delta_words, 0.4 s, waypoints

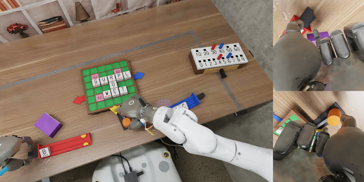R -35 726 223, 0 100 -1, 51 0 -86, 44, tips -66 -137 232, -62 -190 232, -30 -138 133, -6 -138 135, 8 -150 123. L -397 725 98, 0 100 -1, -27 1 96, 32, tips -65 144 220, -65 186 222, -35 150 122, -17 156 123, 5 158 114. Camera 783, 0 90 44, 100 0 0

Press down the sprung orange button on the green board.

R right 0 open 2i500500500 L left 1 down 2 away 1 tipaway 0 open 3t500501500i500499500
